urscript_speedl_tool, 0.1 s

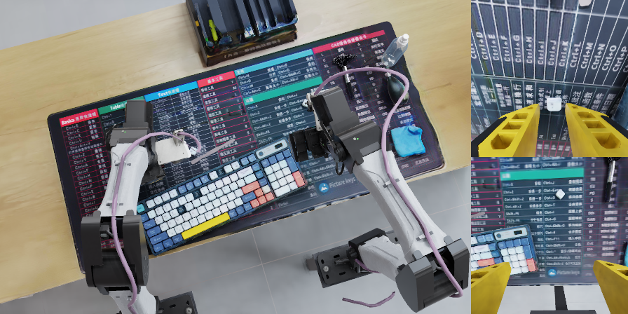R 190 1082 284, -9 95 30, 96 0 28, 94. L -196 1201 244, -1 100 1, 39 1 -92, 30. Camera 1223, 0 98 22, 100 0 0

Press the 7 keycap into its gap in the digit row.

speedl(in_tool([0.000, 0.000, 0.000, 0.00, 0.00, 0.00]), a=5) # right
rq_move(0) # right
speedl(in_tool([0.000, 0.000, 0.000, 0.00, 0.00, 0.00]), a=5) # left
rq_move(175) # left
